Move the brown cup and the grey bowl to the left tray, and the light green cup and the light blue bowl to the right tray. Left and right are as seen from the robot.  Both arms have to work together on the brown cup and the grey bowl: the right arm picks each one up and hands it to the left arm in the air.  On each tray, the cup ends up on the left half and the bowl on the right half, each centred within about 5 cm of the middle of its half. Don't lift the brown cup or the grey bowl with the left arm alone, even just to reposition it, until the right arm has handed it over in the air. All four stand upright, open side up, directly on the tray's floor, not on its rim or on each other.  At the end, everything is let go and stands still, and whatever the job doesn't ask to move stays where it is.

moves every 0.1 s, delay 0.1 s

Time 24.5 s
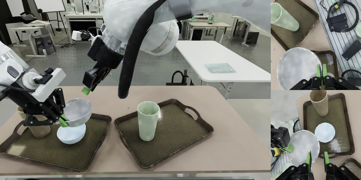C533 R464569356444583497527521594031e593506284 L451583330543590509474522406006e345535232

R504497500 Le504499497
R501502500 Le504499497
hold
hold
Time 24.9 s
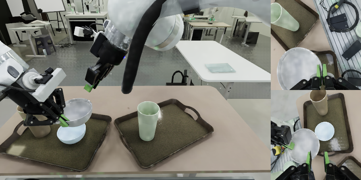C533 R465567356444583497527522594031e595506284 L451583330543590509474522406006e346535231

hold
hold
R495510503499503499500 L486500493499498499493
R489519506499506499500 L471500488499495499493
R481534510499512498500 L451500481501491500493
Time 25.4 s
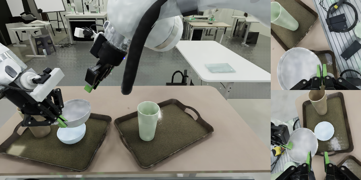C533 R464570356445583498530522593031e593506284 L448583328543590508476520405006e346539228

R478540511499516497500 L444502478501488501493
R479543511499519497500 L442502477501487500493
R481541511498520497500 L443501478500487500493
R484541509498520497500 L444502478500488500493
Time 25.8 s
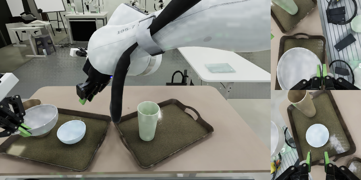C533 R456587361449586509552523582031e582508287 L426583319541590516493521403006e350566209

R485542508498520496500 L446502479500489500493e616535452
R487545507499519496500 L458501485501492500493
R489547506499517497500 L465501489501493501493e643494473
R494538505499512498500 L477501491501495501493e601496490
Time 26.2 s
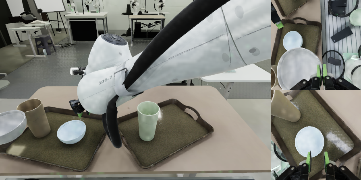C533 R451606364458589519575522563031e571511291 L408583313539590521505521402006e373580196

R498528503500507499500 L493500496
R500511502500503500500 L500504504
R500503501 L499503502e516497501
R500500500 L500500500500500500493
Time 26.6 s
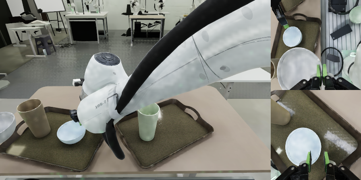C533 R449615365461589523580521555031e565514292 L405582310539590522506521403006e393580194

hold
hold
L498502501
L498502501
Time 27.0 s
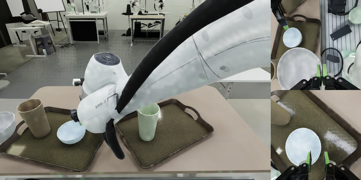C533 R449615365461589523580521555031e565514292 L405582310539589522505521402006e392580194

L498502501e506500500
L499501501e506500500
hold
hold
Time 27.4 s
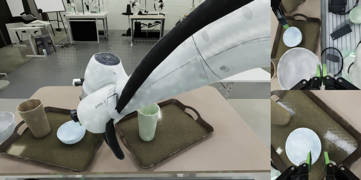C533 R449615365461589522580522555031e565514292 L405582310539589522506521403006e393580194

hold
hold
R497508503
R494515506
R491522509
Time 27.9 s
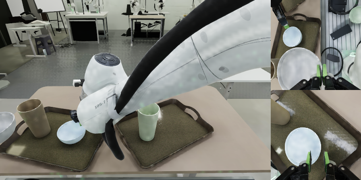C533 R449617365461589522580521555031e563515293 L405582310539590522506521402006e393580194

R489522510
R491517507
R493513506
R496506503500500500468
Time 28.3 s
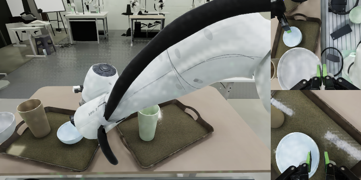C533 R446626368461589522581521555031e557519295 L405582310539590522506521403006e393580194

R498502502500500500468
R499499501500500500471
R499500500500500500482
R499501501500500500492
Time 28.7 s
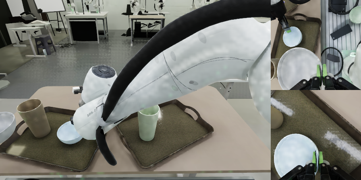C533 R445627369461589522581521555007e556519296 L405582310539590522506521403006e393580194

R499501501500500500494
R499492501500500500494
R499484501500500500494
R500468500
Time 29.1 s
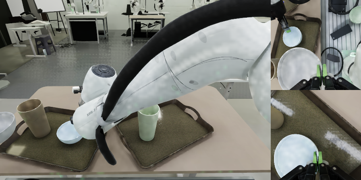C533 R445625369461589522580521555005e557519296 L405582310539590522506521403006e393580194

R501459499
R501460499
R501466501
R501484501
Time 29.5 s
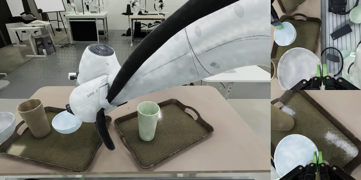C533 R445609369461589522580522556005e562515293 L405582310539590522506521403006e393580194

R500495500
R500502500
hold
hold
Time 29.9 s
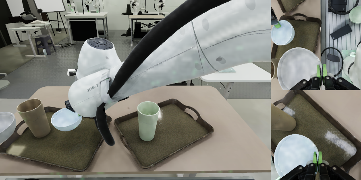C533 R445607369461590522580521556005e564514293 L405582310539590522506521403006e393580194

hold
hold
hold
R513494504 L508506509
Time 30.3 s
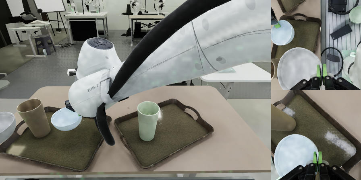C533 R445607369461589522581521555005e565514293 L405582310539590522506521403006e393579194

R526487507 L516512519
R545478510500497500494 L527521531500506500493e498469504
R553474509500495500494 L532523535500511500493e488452509
R556474511499495501494 L535525539500513500493
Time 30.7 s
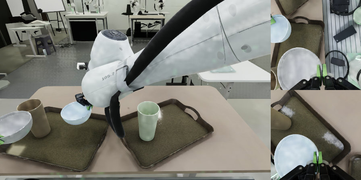C533 R457600373461589522579521557005e573511291 L412588319540589520500522402006e392571196

R554475510499494500494 L536524539500514500493
R553475510499493500494 L536526537500516500493
R553475510499493500494 L534528537500516501493
R555478511500493501494 L530532535500515500493
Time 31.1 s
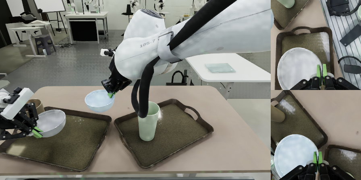C533 R480589379459589519574521563005e590507287 L427600334543590511478522405006e381541209

R556481511500493500494 L528536532500515500493
R557486510499492500494 L521540524500512500493
R557489511499492500494 L517540518500509500493
R558493512500492501494 L508531508501504499493
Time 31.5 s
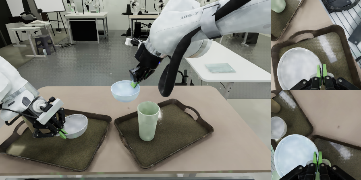C533 R504582384457589514568521571005e605506283 L437617346543590502460521411006e379516236

R557496511500492501494 L504523504
R558501511499492500494 L501514500
R557503512499492500494 L501510500
R555513512500492500494 L501504501
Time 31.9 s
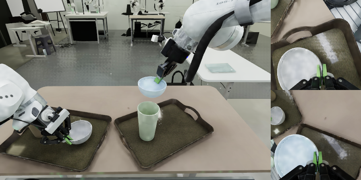C533 R526581389456589510560521577005e614507280 L438626347543590501458521412006e380511247

R552520511500492501494 L501501500
R544535509500493501494e498500504 L501500499500501500528
R536544508500493501494e491498510 L501500499500501500528
R526553507500493500494 L497492499499500500528
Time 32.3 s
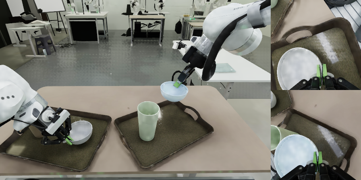C533 R551592395455589505551521583005e616508281 L438627348544590502458522412011e380511247

R520556507500494501494 L492483499499500500518
R514554505500495501494 L486469499500500500540
R511553504501496501494 L483462498500500500540e502516465
R504540503 L484459497500500500540e503516468
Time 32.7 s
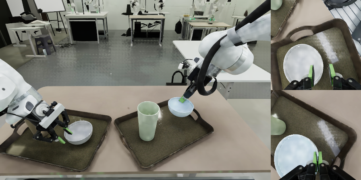C533 R559612397455589501545522587005e609507288 L436621348544590502458522412036e379513242

R500530502 L486458498499500500540
R498517501 L490465498499500501532
R499512500 L492470498499501501522
R499505499 L496485498500501500513
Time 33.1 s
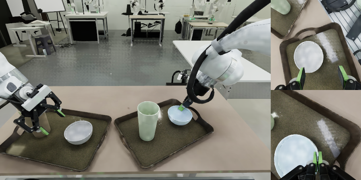C533 R561626398455589501543521588005e599508295 L430603348544590501458522412079e381518231

R499503498 L498495498
R499503498500499500529 L499502498
R499502498500499500529
R504494498499500500528
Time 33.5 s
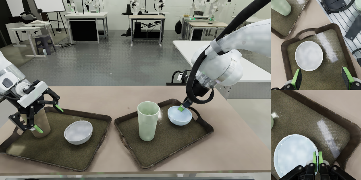C533 R561627398455589501543521588011e599508295 L429600347544590501458522412087e381519230

R508484500500500500518
R514470498500500501540
R517463497499500501540
R516459496499499501540
